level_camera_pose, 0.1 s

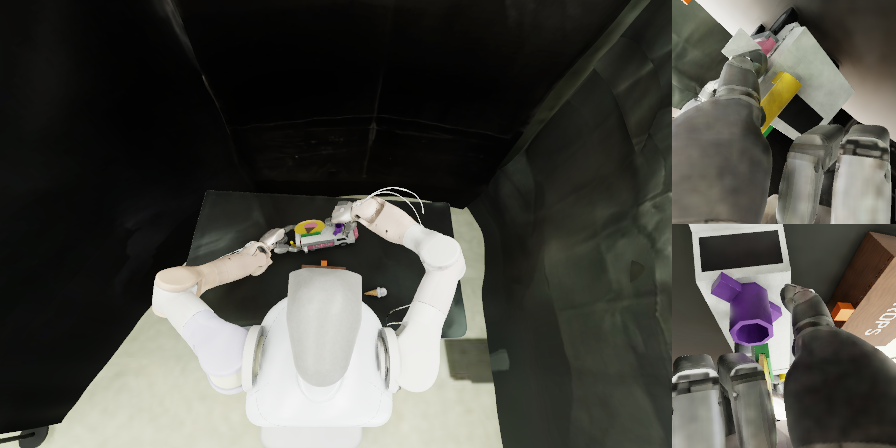R 34 1093 512, -5 100 1, 82 5 -57, 52, tips -52 -67 201, -48 -129 201, -22 -78 98, -3 -80 91, 16 -86 80. L -147 1159 481, 74 67 10, -15 2 99, 73, tips -54 57 198, -54 146 198, -25 79 97, -3 80 94, 15 86 83. Camera 1219, 2 90 44, 100 -2 0
R509773378495600501582505443052t500500500i500500500m500500500r500500500l500500500 L463790370574567510485502599073t500500500i500500500m500500500r500500500l500500500

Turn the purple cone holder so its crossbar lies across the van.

R509773378495600501582505443056t500501500i500499500 L463790370574567510485502599054i500499500
